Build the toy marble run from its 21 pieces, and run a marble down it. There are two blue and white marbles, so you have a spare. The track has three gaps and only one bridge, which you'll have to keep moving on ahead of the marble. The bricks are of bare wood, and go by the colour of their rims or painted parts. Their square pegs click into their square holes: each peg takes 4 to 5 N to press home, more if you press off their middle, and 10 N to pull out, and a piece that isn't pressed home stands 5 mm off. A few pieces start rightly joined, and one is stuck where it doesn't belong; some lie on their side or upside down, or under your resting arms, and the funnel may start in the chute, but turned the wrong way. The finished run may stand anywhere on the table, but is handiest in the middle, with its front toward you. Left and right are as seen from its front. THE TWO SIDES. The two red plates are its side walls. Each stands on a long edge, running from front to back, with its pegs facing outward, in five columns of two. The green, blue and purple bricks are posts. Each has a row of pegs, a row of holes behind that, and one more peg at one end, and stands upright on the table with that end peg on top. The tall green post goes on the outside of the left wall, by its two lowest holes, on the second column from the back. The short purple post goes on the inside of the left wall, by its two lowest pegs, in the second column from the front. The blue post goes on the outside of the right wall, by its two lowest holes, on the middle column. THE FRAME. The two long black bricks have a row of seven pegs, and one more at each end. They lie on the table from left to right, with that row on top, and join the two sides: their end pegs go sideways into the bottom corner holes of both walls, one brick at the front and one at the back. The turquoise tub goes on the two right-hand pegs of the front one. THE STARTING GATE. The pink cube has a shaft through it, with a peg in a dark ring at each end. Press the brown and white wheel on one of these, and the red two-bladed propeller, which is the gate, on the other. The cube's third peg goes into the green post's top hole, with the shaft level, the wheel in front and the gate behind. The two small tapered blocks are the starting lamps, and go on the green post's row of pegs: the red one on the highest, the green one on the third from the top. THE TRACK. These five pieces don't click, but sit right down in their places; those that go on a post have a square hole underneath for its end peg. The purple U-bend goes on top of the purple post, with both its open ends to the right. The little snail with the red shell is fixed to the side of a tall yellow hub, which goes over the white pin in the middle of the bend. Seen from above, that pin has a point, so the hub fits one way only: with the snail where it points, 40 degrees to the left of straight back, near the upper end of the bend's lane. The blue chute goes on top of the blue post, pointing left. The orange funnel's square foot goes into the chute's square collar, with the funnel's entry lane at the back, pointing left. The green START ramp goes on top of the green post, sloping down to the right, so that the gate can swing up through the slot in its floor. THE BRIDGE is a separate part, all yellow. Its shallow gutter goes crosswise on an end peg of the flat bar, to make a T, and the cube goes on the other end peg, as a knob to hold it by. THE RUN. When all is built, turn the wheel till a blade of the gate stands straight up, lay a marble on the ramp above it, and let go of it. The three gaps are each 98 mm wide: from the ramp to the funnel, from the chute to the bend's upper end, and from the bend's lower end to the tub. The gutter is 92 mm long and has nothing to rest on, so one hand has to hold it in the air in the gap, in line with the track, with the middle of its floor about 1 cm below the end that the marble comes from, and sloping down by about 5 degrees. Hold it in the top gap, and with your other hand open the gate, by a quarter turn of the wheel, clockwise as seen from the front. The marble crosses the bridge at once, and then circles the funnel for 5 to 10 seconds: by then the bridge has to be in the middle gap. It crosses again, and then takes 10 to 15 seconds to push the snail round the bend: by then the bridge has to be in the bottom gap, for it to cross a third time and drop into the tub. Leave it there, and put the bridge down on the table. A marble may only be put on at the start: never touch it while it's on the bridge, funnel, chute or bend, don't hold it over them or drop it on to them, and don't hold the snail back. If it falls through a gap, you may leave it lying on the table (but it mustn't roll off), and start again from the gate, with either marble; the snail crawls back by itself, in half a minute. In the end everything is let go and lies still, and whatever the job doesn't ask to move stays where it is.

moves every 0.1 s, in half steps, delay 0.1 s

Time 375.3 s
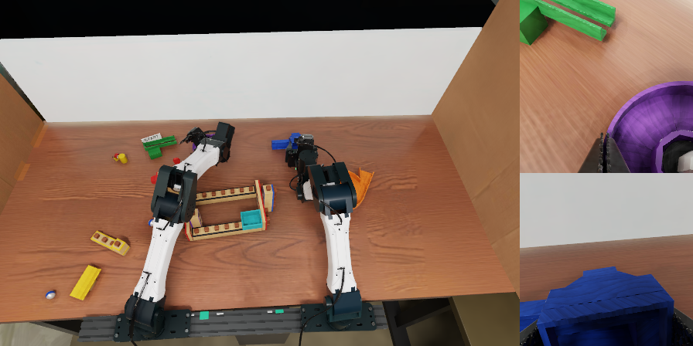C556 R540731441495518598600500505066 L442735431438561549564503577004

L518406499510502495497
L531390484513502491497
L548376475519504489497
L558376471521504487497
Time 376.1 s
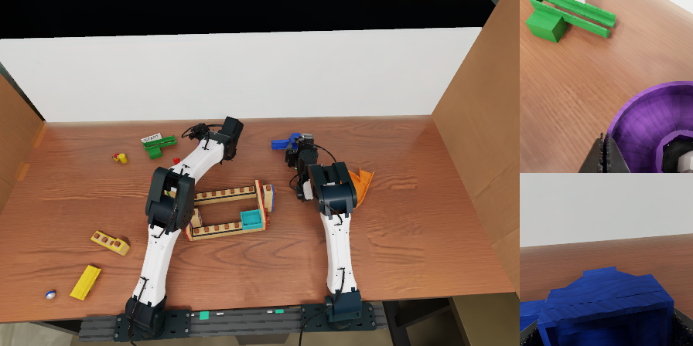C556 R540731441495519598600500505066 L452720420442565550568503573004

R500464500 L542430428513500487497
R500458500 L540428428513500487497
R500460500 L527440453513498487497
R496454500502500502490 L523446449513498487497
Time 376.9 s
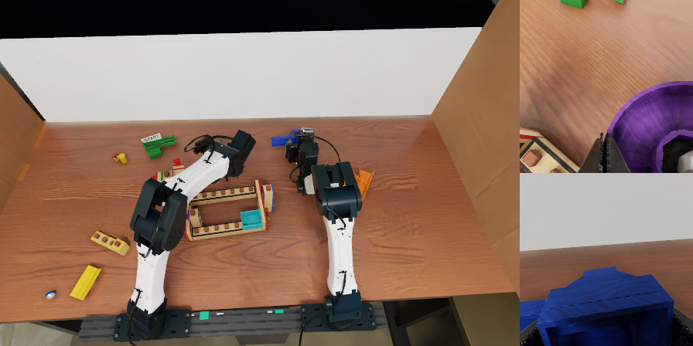C556 R540725441495524597600500505066 L462711398449569551571501570004

R471432490492498506490 L510458434509498488497
R461414490490498507490 L509462416507500488497
R468412500502498508490 L513462443511500489497
R468402496504500508490 L503466442511498491497
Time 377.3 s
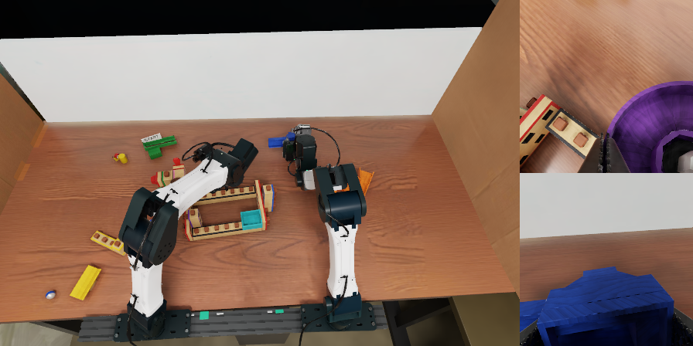C556 R536721437493537593600500507066 L464708387452571551572499569004

R471406484496500508490 L490472431508496494497
R465404474490500507490 L485474415506496496497
R464388472496500508490 L473470418508494498497
R468382468498500508490 L460470426510490503497
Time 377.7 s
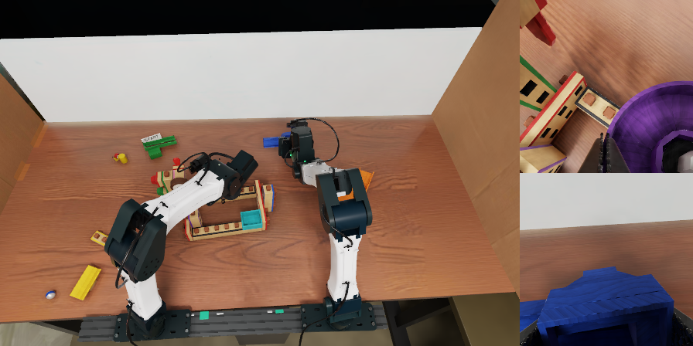C556 R531713431491548587600501510066 L462706375452572550573501568004

R474388462496502508490 L450474429510488507497
R478396457496504506490 L446476437511488511497
R481404453496504506490 L445476443513488513497
R485410453496504506490 L445476449515488513497
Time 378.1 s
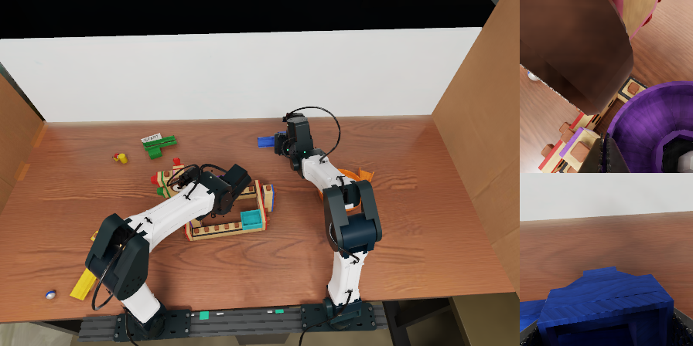C556 R527702422489558581599503511066 L455705363448571546570505571004

R491412451498506504490 L450478457515490513497
R495414450498506504490 L454480461515492513497
R495418448498506502490 L458480466515494513497
R495424446494506502490 L465490474516494509497
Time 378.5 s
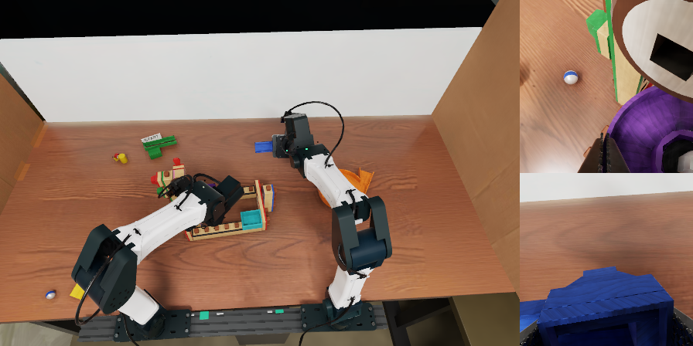C556 R525693410488566574599504512066 L448704355441568545567510574004

R493432442492506500490 L473498482516496507497
R495440446492506500490 L479502487514496507497
R485456453486506497490 L486498493514498505497
R478472457476506495490 L494490502514498503497
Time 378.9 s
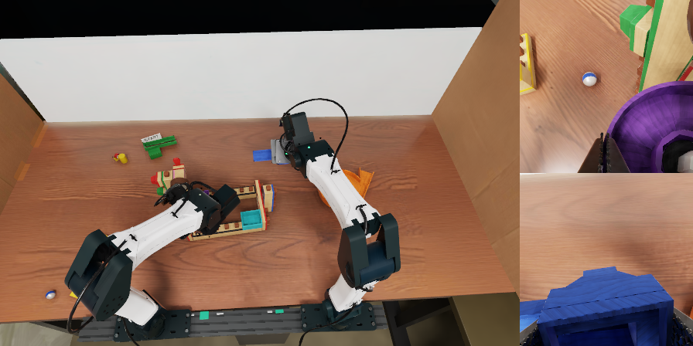C556 R524687397489575565599504512066 L444706351438565543565513575004

R468490464472506492490 L496486504514498501497
R463510478471506490490 L496486504514498501497
R465532482465508484490 L496486504514500501497
R469540482463508482490 L496486504514500501497
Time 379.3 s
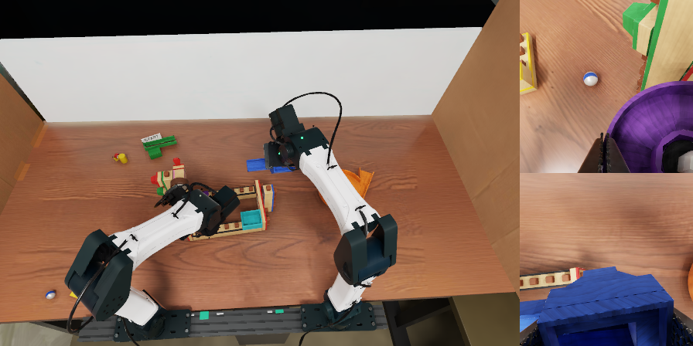C556 R519684386492587548599501514066 L444706351438565543565512575004

R478526497479508487490 L496486504514500503497
R482516501487508487490 L496486504512500503497
R488514495487508485490 L496486504512500503497
R486518493485506485490 L496486504512500503497
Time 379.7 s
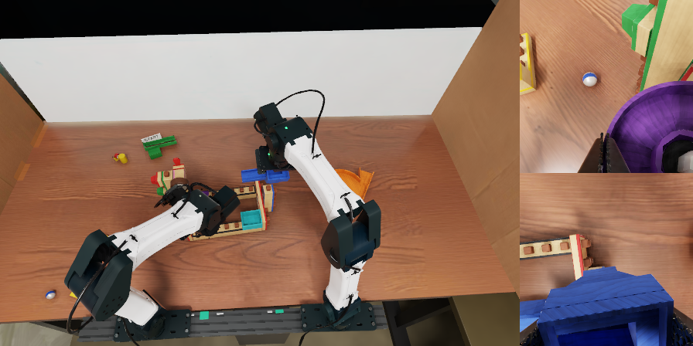C556 R515687381499594533599497513066 L444706351438565544565512575004

R488524497487506485490 L496486504512500503497
R494520506493506490490 L496486504512500503497
R493520510497506490490 L496486504512500501497
R491518510496506492490 L496486504512500501497
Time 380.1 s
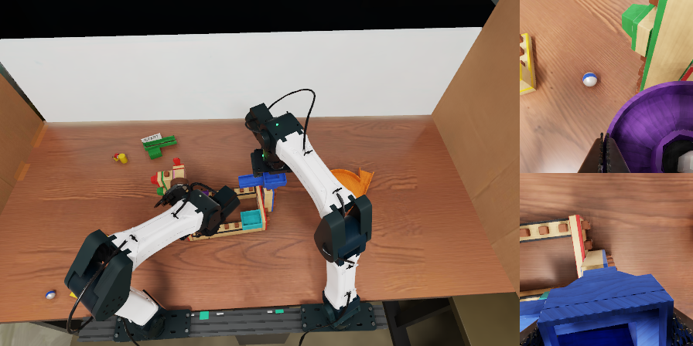C556 R514688378502597526599494513066 L444706351438565544565512575004

R488522507497504490490 L496488502510500501497
R488526505497504490490 L496492502508500502497
R488526505497504490490 L496492502508498502497
R494522508497504490490 L496494502508498502497
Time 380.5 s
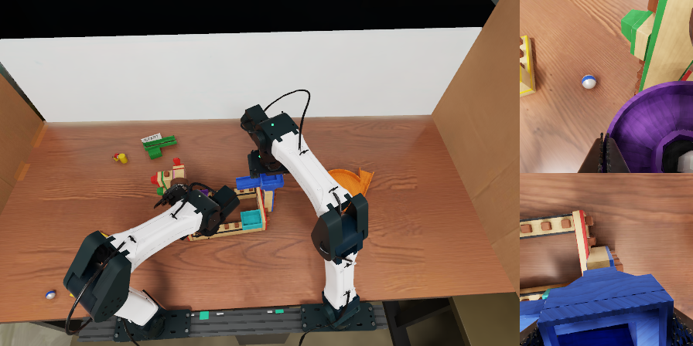C556 R512689377503597524599493514066 L444705351438564545565511575004

R497520512498504492490 L496494502508500500497
R501516514500504492490 L496494500508500500497
R501516514500504492490 L496494500508500502497
R501516514500504492490 L498492502508500502497
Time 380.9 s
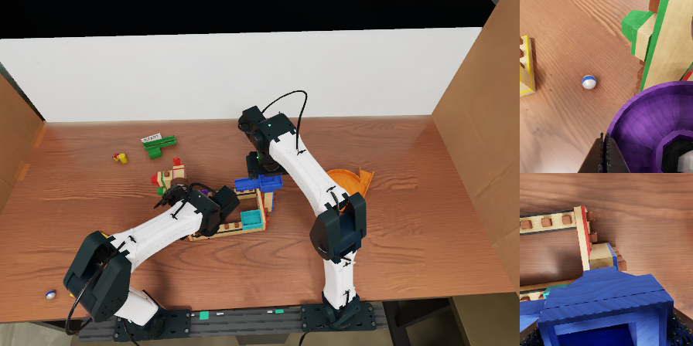C556 R511690376504597522599493514066 L444706351438564545565510575004

R501516514500504492490 L498492502508500500497
R501516514500504492490 L496492502506500500497
R501516514500504492490 L496492502506500500497
R501514512500504492490 L496492502506500500497
R500508508 L496492502506500500497
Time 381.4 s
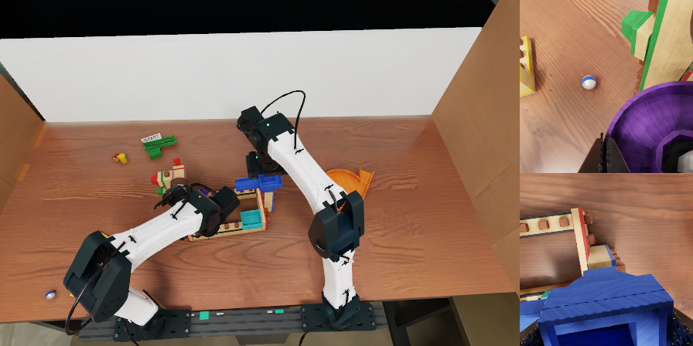C556 R511691377506597522599491512066 L444705351437564545565510575004

L496492502508500500497
L496494502506500500497
L498496500
hold
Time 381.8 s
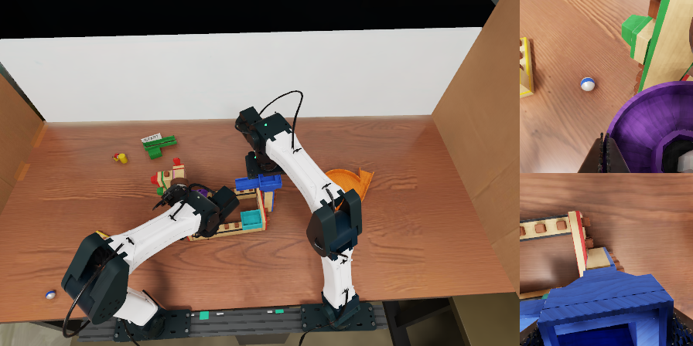C556 R511692378508597522599489511066 L444705351438563546565509575004

hold
hold
R500506500496500500490 L500504500
R500510502492498500490 L502510502
R500512504490498499490 L504512502504500502497
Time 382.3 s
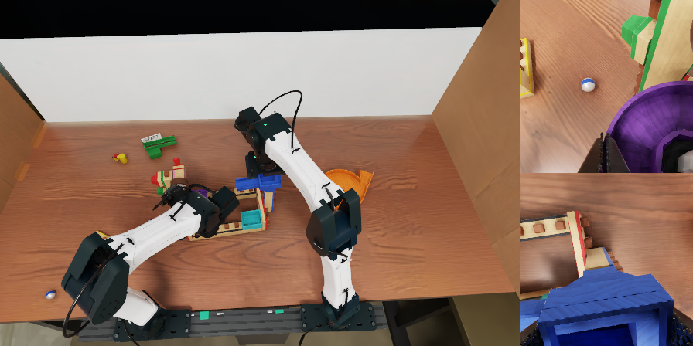C556 R511692378509597522599489511066 L444705351438563547565509575004

R500514506488498499490 L504514502
R498516506488498501490 L504516502
R496512504490498503490 L502514502
R498508502492498504490 L502512500
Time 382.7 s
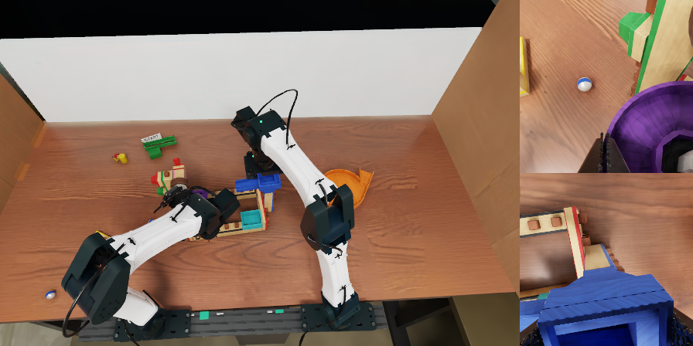C556 R510694379511598517598487512066 L444706351438562548565507575004

R500504500494498504490 L500512500
R502502500496498504490 L500510500
R502502500496498504490 L500510500
R502502500496498504490 L502510500
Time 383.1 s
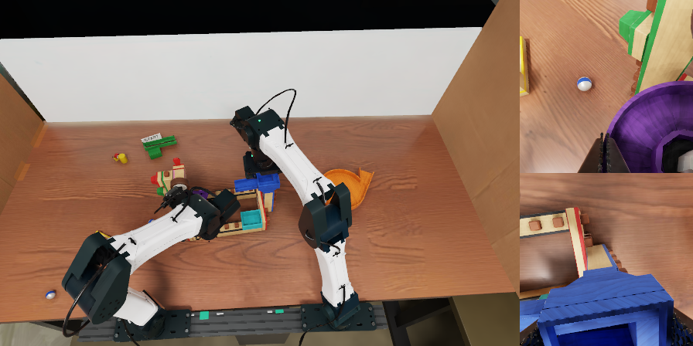C556 R510695379511598516598487512066 L444706351438562548565507575004

R502502500496498504490 L502510502
R502502500496498504490 L500510502
R502504498496498504490 L500510502
R502504498496498504490 L500508500
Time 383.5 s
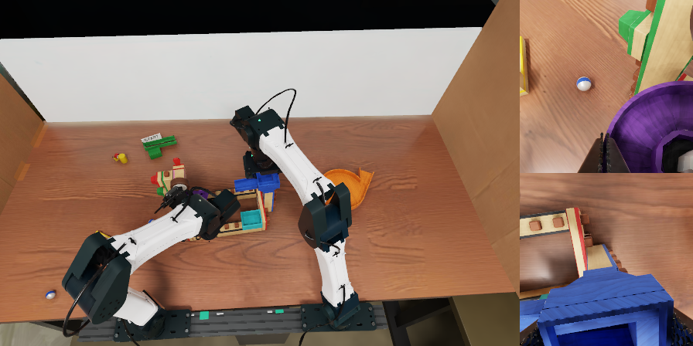C556 R510695379511598516598487512066 L444706351438562549565507575004

R504504498496498504490 L500508500
R504504498496498504490 L500508500
R504504496494498504490 L500508500
R504504496494498504490 L500508500
R504504496496498504490 L500508500
R504504498496498504490 L500506500
R504504496494498504490
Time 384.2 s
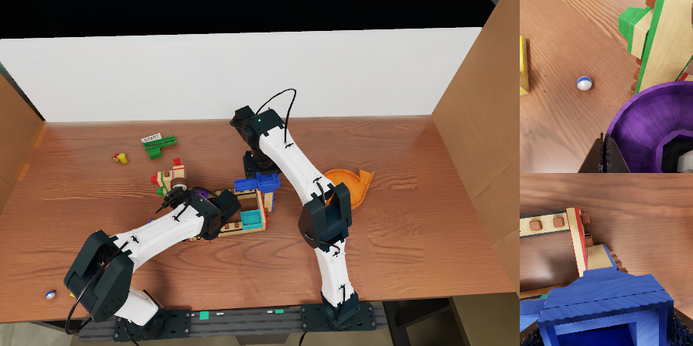C556 R510695379511598516598487512066 L444707351437561548565508576004

R504504496494498504490
R504504498496498504490
R504504498496498504490 L500504500
R504504498496498504490 L500506500
R506504496494498504490 L500508500
R506504496494498504490 L500508500
R506504496496498504490 L502510500
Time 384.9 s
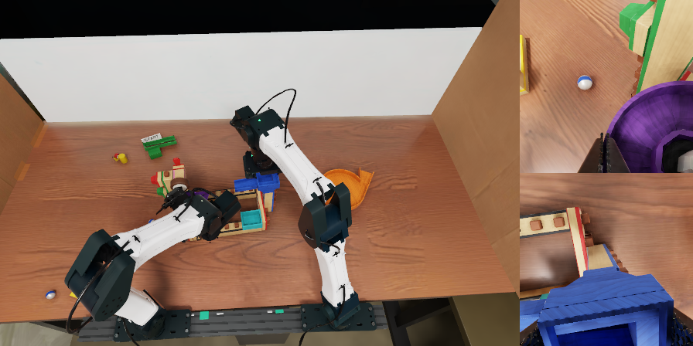C556 R510695379511598516598487512066 L444708351437561548565508576004

R504504498496498504490 L502510500
R506504496494498504490 L500514500
R506504496494498504490 L500514498
R506504498496498504490 L500514498
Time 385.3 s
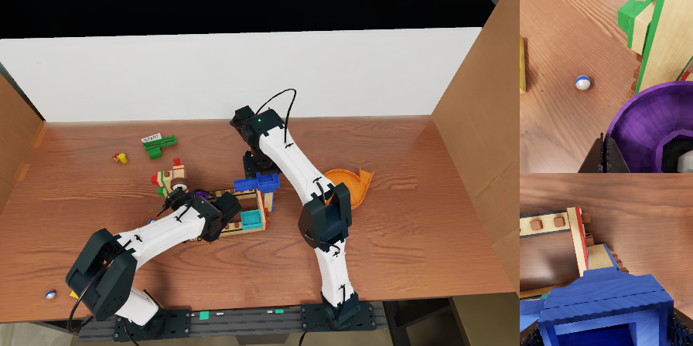C556 R509695379511598516598487512066 L444709352437560549565507576004

R506504498 L500518496
R506504496496498502490 L500518496
R506504496496498502490 L500518496
R506504496496498502490 L500518496494500496497
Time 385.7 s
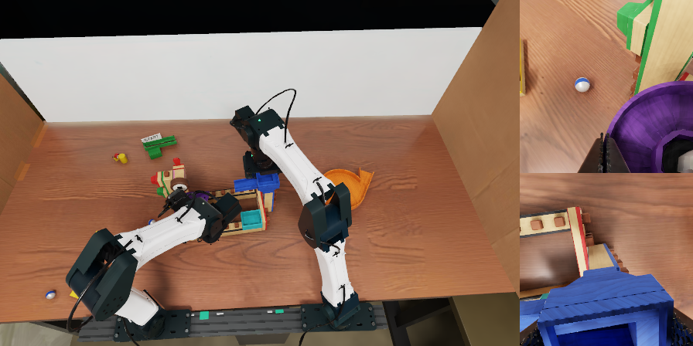C556 R509695379511598516598487512066 L444709352436559550565507575004

R506504496496498502490 L500518496494500496497
R506504496496498502490 L502518496492500496497
R506504496 L502518494492500496497
R506504496 L502518494492500496497
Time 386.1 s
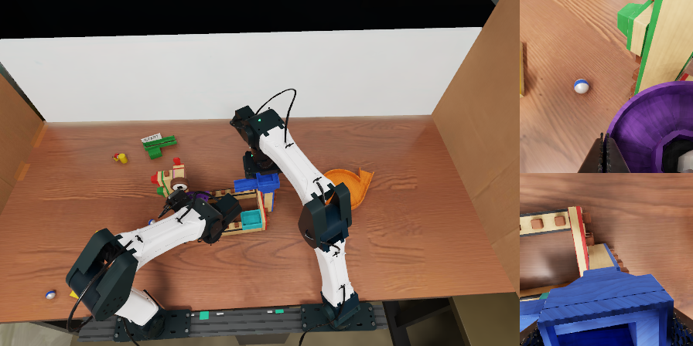C556 R509695379511598516598487513066 L444709352436558551566507575004

R506504496 L502518494492500496497
R504502496 L502518494492500496497
L502518494492500496497
L502518494492500496497
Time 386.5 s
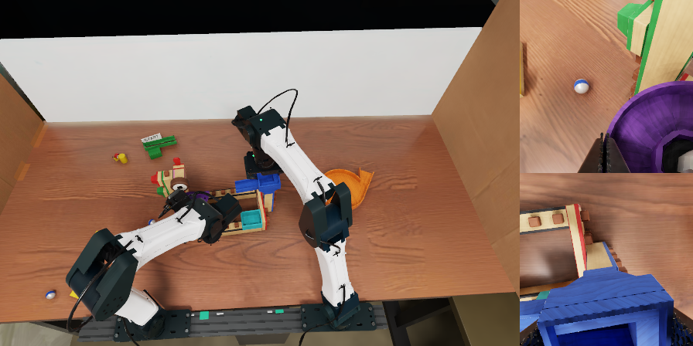C556 R510695379510598514598488514066 L444709352436558551566507575004

L502518494492500496497
L502518494492500496497
R500496498 L500504496496500498497
R500494498 L500494498498500498497
R500492498 L498488498500500500497
R500492500 L498488500
R502494502 L500488498500494498497
R504496506 L502488498500490498497
R504496504 L506488496498480498497
